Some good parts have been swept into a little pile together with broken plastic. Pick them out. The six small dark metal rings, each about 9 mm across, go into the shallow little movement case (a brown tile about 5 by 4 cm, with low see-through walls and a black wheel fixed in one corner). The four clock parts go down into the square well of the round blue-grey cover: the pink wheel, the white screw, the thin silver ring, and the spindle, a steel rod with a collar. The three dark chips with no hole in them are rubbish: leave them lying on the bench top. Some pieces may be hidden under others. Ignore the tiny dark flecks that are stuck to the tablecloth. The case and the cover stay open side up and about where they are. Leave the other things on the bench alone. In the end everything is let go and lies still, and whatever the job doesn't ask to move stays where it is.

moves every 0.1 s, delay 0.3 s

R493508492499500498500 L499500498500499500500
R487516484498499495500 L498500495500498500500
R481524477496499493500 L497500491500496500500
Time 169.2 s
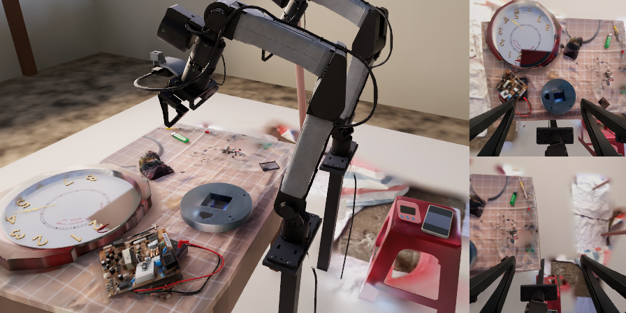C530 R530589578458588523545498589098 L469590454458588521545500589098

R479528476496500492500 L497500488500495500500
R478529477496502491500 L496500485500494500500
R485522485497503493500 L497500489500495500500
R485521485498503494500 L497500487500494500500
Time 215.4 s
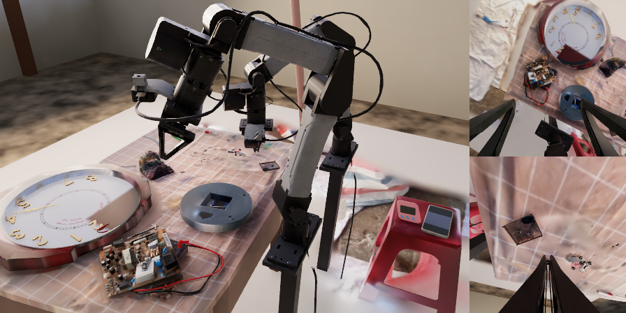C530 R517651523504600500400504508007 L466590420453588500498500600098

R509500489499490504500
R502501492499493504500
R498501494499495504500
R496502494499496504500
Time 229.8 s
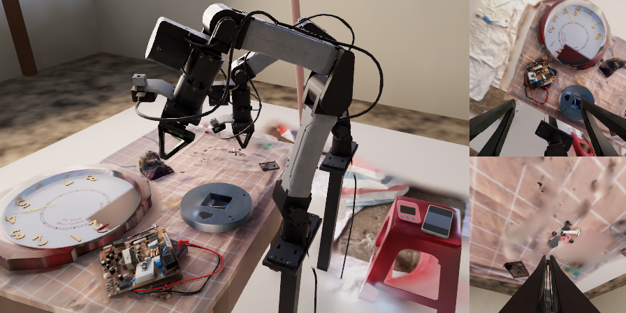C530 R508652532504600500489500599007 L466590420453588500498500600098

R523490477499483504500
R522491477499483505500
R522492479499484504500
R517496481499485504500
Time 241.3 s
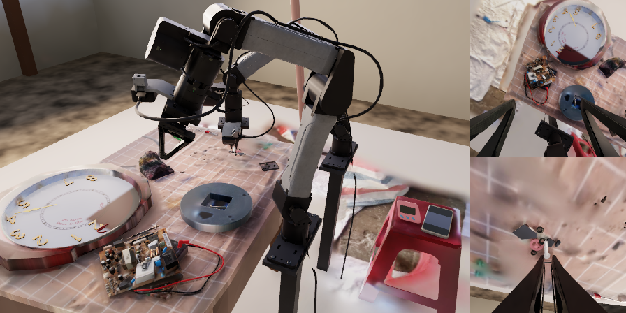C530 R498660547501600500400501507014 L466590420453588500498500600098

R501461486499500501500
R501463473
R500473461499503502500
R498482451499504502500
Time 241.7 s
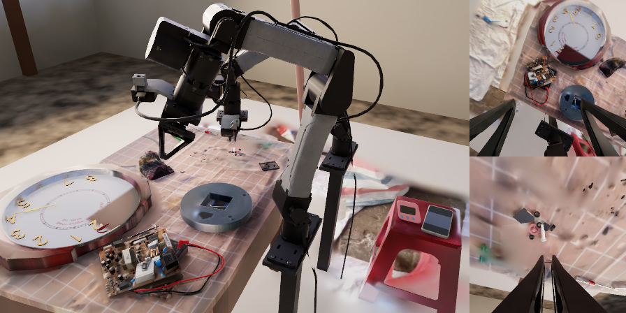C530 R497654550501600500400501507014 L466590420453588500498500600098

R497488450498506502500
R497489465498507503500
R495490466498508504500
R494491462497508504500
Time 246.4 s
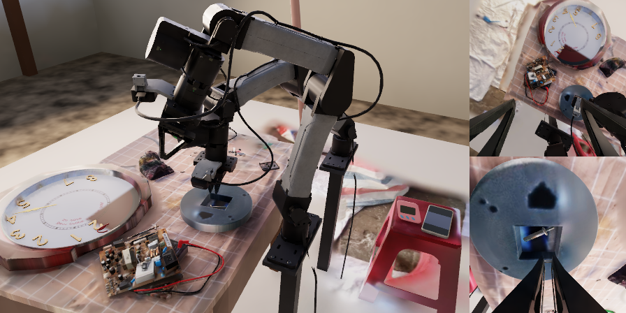C530 R484651467492600495404494529014 L466590420453588500498500600098

hold
hold
hold
R501504498500503500500
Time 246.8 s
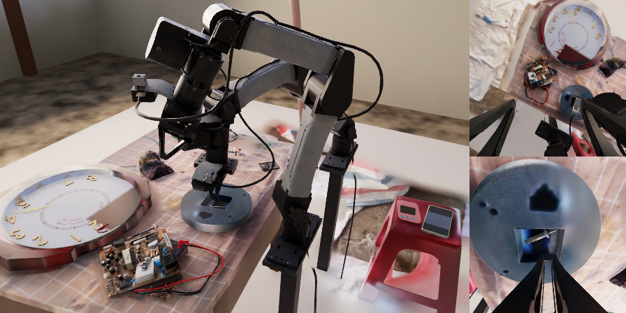C530 R484652467492600494404494529014 L466590420453588500498500600098

R503508496500505500500
R504512496500504500500
R502514497
R499513498
R497512499
R497508499
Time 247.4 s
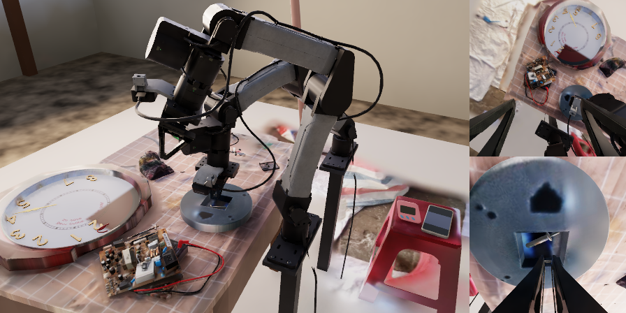C530 R486655466493600495405495532014 L466590420453588500498500600098

R497504500
R497501499499500501514
R498499500499500501508
hold
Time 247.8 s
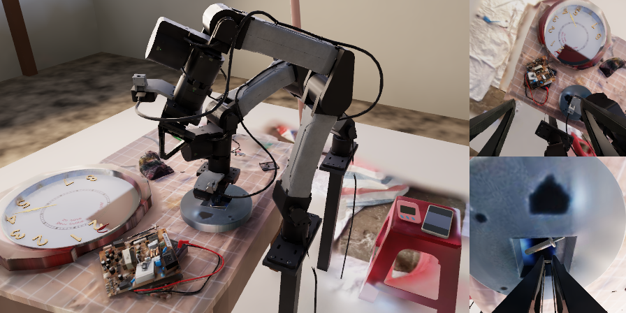C530 R486659466493600495406495533014 L466590420453588500498500600098

hold
R499498500
R499498500
R499498501
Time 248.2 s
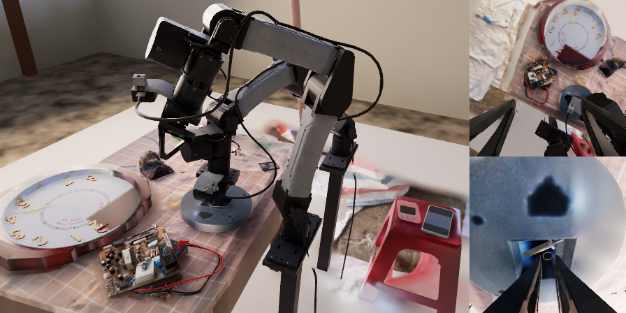C530 R486659465492600494406494533022 L466590420453588500498500600098

R499487501
R499477501
R500464502500500500495
R499455503500500501495
R504462518500498500500
R509473533501496498500
R512481546502495498500
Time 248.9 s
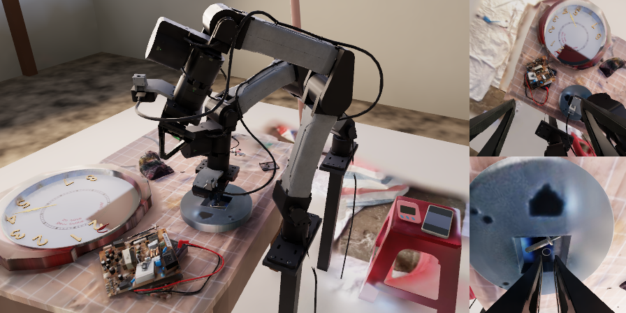C530 R485655465491599494406494533019 L466590420453588500498500600098

R508480551500495499500
R505479548499494502500
R503480543498492503500
R503483540497491504500
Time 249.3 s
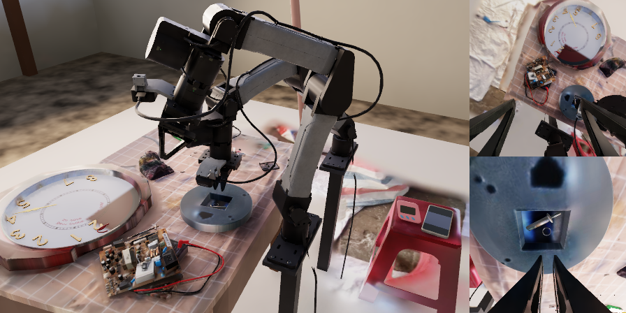C530 R488652474496600497405497531018 L466590420453588500498500600098

R503485540497491503500
R500485527497492504500
R499485526497492504500
R501486529497492503500
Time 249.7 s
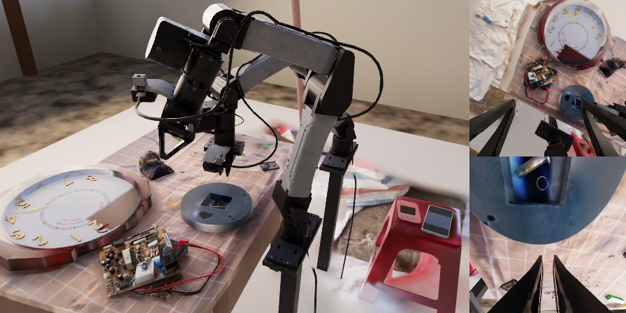C530 R491651490498600499404499527018 L466590420453588500498500600098

R506487538498492502500
R502485530498494503500
R502485530498493503500
R503486530498492503500
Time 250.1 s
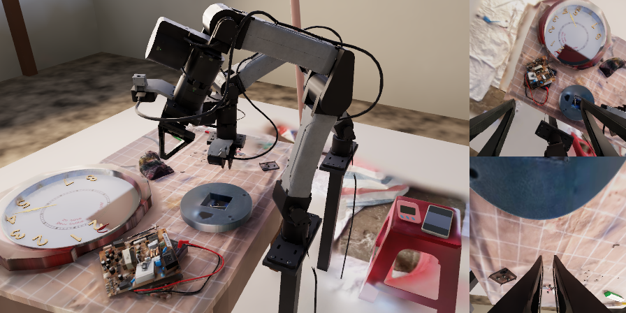C530 R493651500499600499403499522018 L466590420453588500498500600098

R507488538498491502500
R504487530498494502500
R503487531498493503500
R504488531499492503500
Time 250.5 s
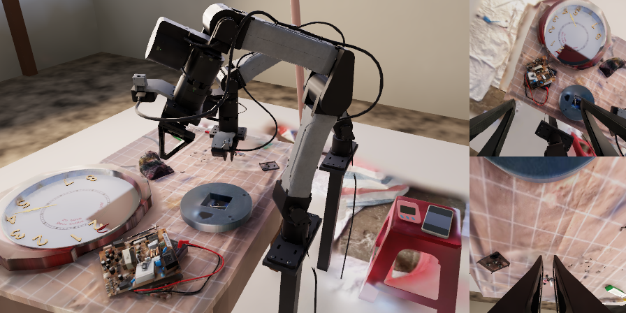C530 R494651511500600499402500519018 L466590420453588500498500600098

R508489538499491502500
R505488530499493502500
R505488531499493502500
R506489531500492502500
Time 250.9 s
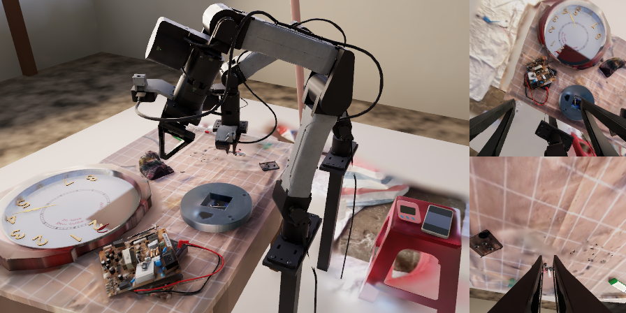C530 R496651522501600499401501515018 L466590420453588500498500600098

R508490533500492502500
R505493532500493502500
R502496526500493502500
R501498519500493502500
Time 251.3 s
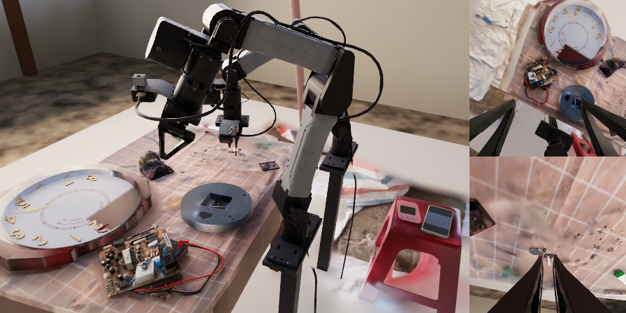C530 R498651533502600499401502511018 L466590420453588500498500600098

R501498513500494502500
R501501509500495501500
R500502506500496501500
R500504505501497501500
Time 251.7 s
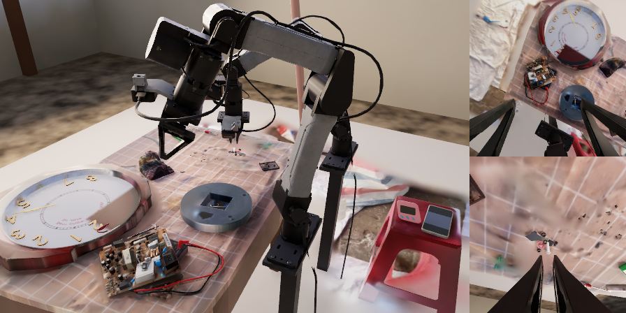C530 R498652541501600499400501507018 L466590420453588500498500600098

R500506505
R501508506
R500508506
R501507505
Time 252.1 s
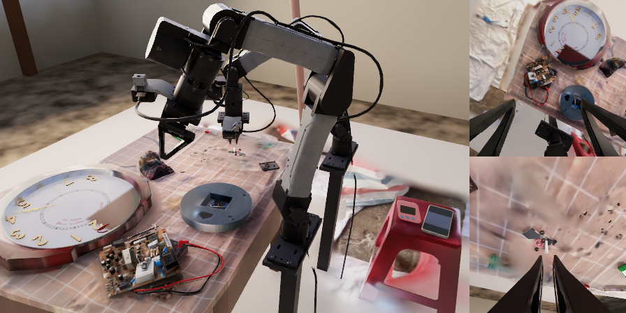C530 R498653542500600499400500504018 L466590420453588500498500600098

R501504504
R502501504
R503500504
R504500503
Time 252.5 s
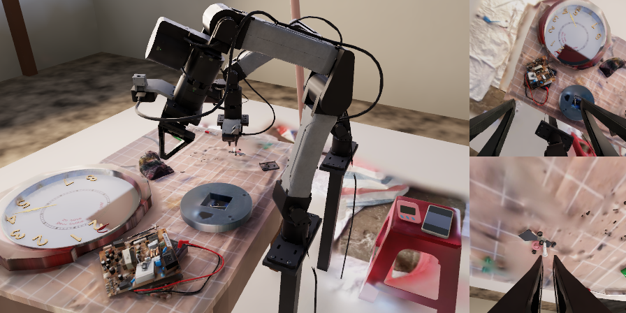C530 R497656543499600500400499504018 L466590420453588500498500600098

R504500503
R504500503
R504500504
R504500504
R505501506
R506503508500501498500
R505506508
R503507507500501499500
R501508505
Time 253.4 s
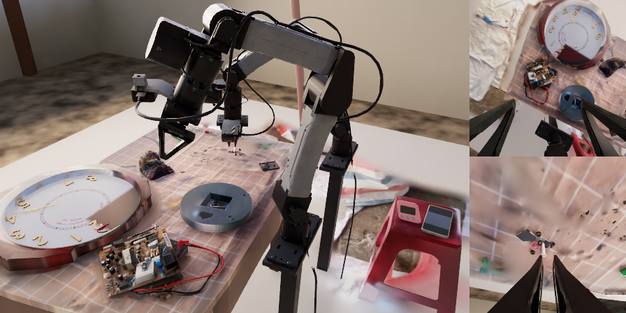C530 R497656543499600500400499504018 L466590420453588500498500600098

R503508503
R504508503
R506507503
R504504503
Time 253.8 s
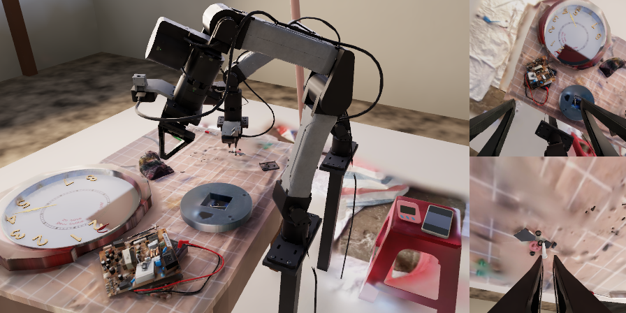C530 R497658544499600500400499505018 L466590420453588500498500600098

R503502503
R502500503
R503500503
R504500503
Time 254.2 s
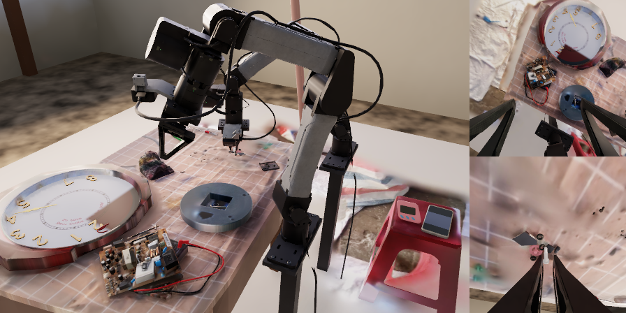C530 R498660544499600500400499505018 L466590420453588500498500600098

R504500503
R504500503
R504500503
R504500503500500498495
R504500503500500498495
R504500502500499498494
R504499501500499498495
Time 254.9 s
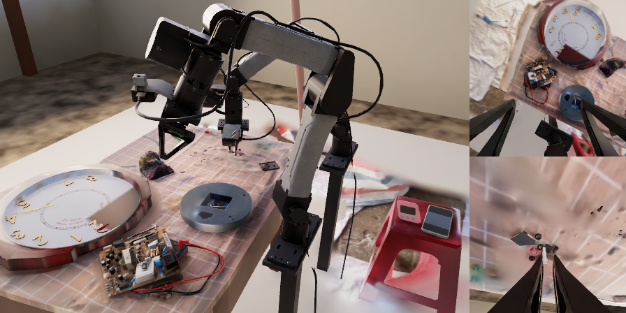C530 R497660544498600500400498505017 L466590420453588500498500600098

R504499501500499498495
R504499501500499498495
R503499501500499498495
R503499501500500498495
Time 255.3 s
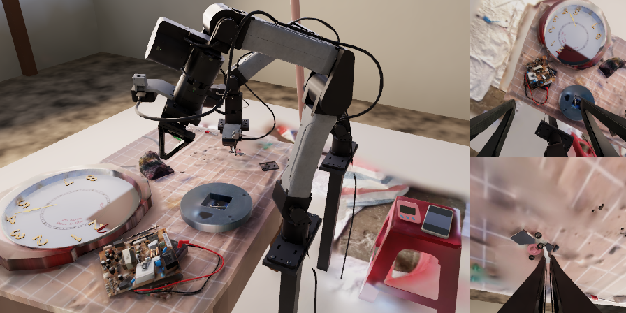C530 R497661545499600500400499505008 L466590420453588500498500600098

R504499500500500498507
R504499500
R504499501
R504499501
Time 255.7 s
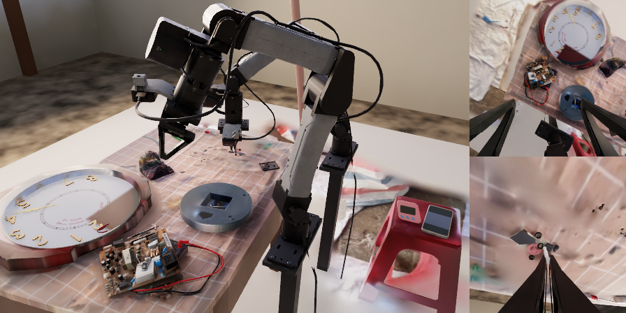C530 R497661545499600500400499505008 L466590420453588500498500600098

R504499501
R503499500
R503499500
R503499501
R504499500
R503485501
R504470501
R502458496499501498500
R499449492499503500500
R498457477499509501500
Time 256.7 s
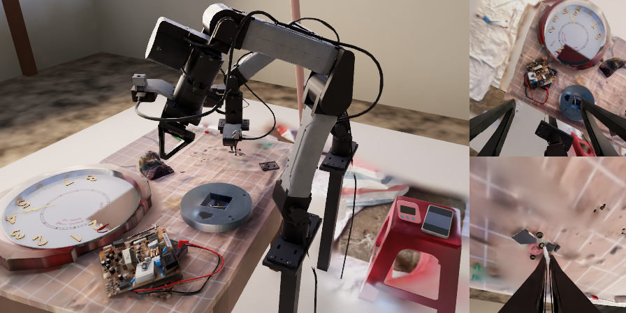C530 R498660545500600500400500505008 L466590420453588500498500600098

R499468464498514502500
R500479460498514501500
R498484458498517501500
R493484458497520503500
